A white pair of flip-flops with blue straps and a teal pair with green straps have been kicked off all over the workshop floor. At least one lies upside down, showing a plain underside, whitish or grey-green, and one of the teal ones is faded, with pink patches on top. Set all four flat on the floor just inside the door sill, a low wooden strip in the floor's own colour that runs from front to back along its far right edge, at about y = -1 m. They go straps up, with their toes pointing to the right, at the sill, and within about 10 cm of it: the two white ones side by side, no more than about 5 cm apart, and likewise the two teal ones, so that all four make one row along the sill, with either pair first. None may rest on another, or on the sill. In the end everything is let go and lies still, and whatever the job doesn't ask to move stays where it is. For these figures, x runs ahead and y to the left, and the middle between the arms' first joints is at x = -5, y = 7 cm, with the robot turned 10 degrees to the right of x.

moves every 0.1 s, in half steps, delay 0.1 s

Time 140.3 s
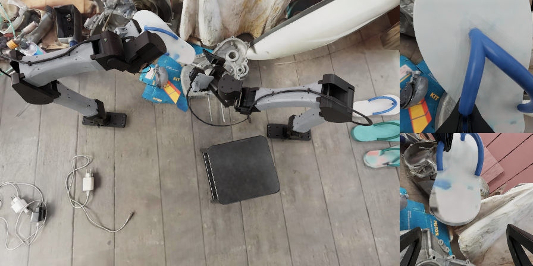C579 R494658346441510580548425545097 L458652359517564575577444530005

R468520539486502514500 L494478504510494495495
R466524545483504517500 L494480504510494497495
R476514529485502516500 L494480504508494497495
R474502524488502515500 L494482504508496497495
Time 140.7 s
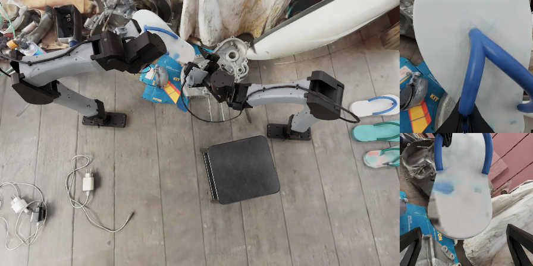C579 R489662352442512580552429548097 L457652359517563576577444530005

R473496522491500512500 L497482503508496497495
R477498521492500510500 L495482502508496497495
R482502519494500504500 L495482502508496497495
R484502515 L495482502508496497495
